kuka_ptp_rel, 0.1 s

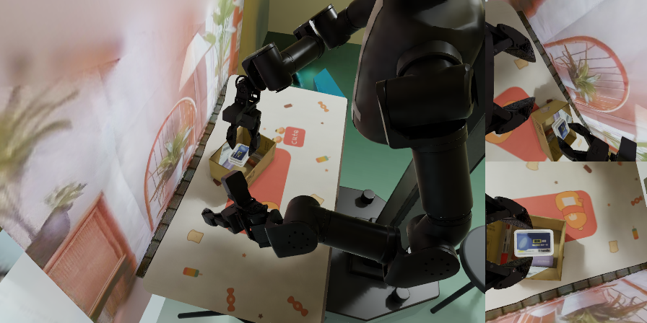R joints -38 -21 64 -97 8 70 50, 393 -21 125, 5 27 -96, 97 -23 -2, 57. L joints 23 20 11 -120 -3 33 -45, 394 240 200, 62 -49 -61, -63 -78 -1, 72. Camera 184 748 1093, 16 -59 -79, -97 -25 0

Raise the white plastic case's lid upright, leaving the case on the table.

R: PTP_REL {A1 0.59, A2 -0.93, A3 -0.09, A4 -2.23, A5 0.00, A6 0.60, A7 -0.07}
R: GRIP(42.6)
L: PTP_REL {A1 0.60, A2 0.68, A3 -0.82, A4 -0.18, A5 -0.51, A6 -1.02, A7 -0.58}
L: GRIP(72.4)
